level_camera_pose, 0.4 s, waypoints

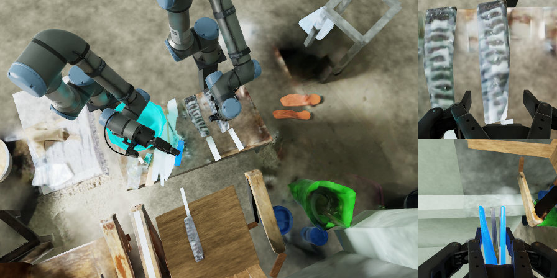R -122 1106 226, 89 9 -45, -8 100 4, 36. L 62 1361 467, -9 97 24, 93 0 36, 77. Camera 1427, 0 97 25, 100 0 0
R470776306589509455492600504036 L516840367491597524593500536077

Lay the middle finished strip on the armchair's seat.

L514852371491597524593500536077
